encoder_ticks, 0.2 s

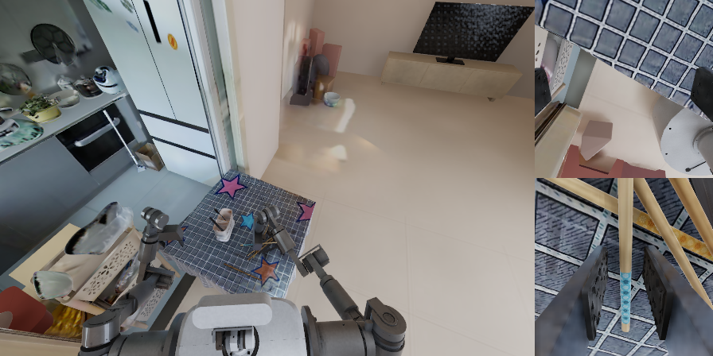R joints 153 -106 -114 -41 23 99 121, 524 -7 23, 1 17 -99, -100 0 -1, 23. L joints -125 -84 107 -111 -24 141 -29, 478 435 160, 0 0 -100, -1 -100 0, 94. Camera -47 -66 1257, 67 -3 -74, -5 -100 -1
3788,841,746,1580,2314,3172,3424,23,627,1098,3263,789,1776,3648,1720,94

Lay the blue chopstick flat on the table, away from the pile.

3785,841,745,1579,2314,3171,3423,0,627,1098,3263,789,1776,3648,1720,94
